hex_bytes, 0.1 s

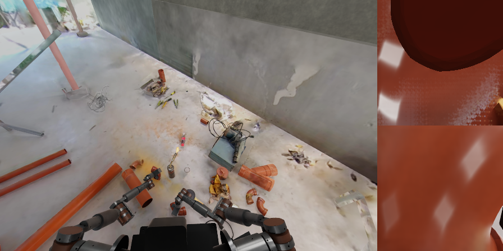R -92 1432 353, -6 100 3, 40 0 92, 67. L -322 1426 688, 8 82 57, -83 37 -41, 69. Camera 1486, 0 73 69, 100 0 0

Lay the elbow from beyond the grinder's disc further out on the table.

8008008008008008000007E97CF7F680F7EC802000
